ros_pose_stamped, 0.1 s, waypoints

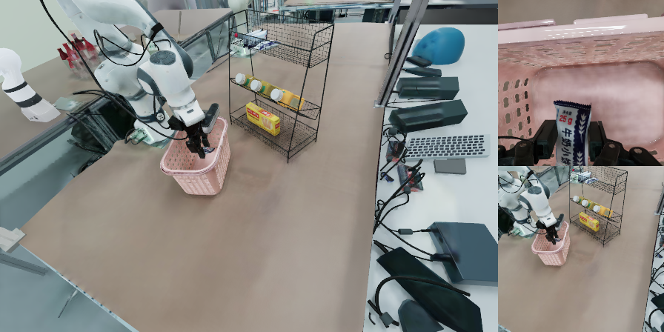R 371 -106 95, 1 4 -100, 23 -97 -3, 34. Camera 845 -544 655, -36 56 -75, 90 42 -12
pose: {position: {x: 0.3707, y: -0.1060, z: 0.0951}, orientation: {x: -0.993, y: -0.117, z: -0.009, w: 0.017}}
gripper: {position: 0.0339}

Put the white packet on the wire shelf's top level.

pose: {position: {x: 0.3654, y: -0.1022, z: 0.1868}, orientation: {x: -0.993, y: -0.116, z: -0.013, w: 0.024}}
gripper: {position: 0.0001}
